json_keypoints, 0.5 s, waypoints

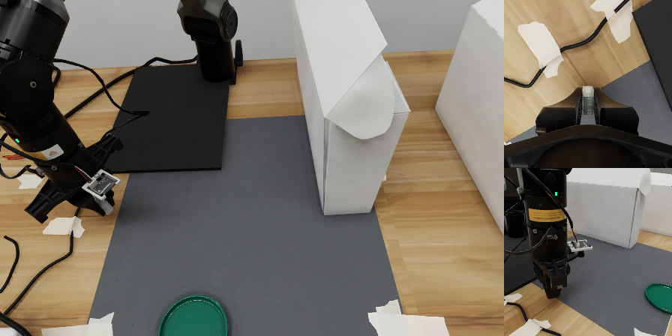R 357 -143 35, -3 1 -100, -86 51 3, 12. Camera 636 122 446, -64 -8 -77, -2 100 -8
{"arm": {"points": [360.0, -144.8, 154.7, 370.7, -151.3, 34.2, 343.0, -134.7, 35.2]}}

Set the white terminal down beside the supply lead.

{"arm": {"points": [263.2, -101.4, 167.3, 272.6, -107.1, 47.0, 249.0, -93.0, 47.6]}}
